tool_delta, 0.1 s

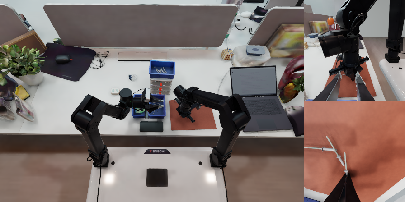R 186 920 416, 0 100 -1, 50 -1 -87, 2. L 51 764 414, 100 0 -1, -1 -2 -100, 22. Camera 937, 0 87 49, 100 0 0

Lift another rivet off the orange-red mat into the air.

R501502494499501499498 L500500500500500500501
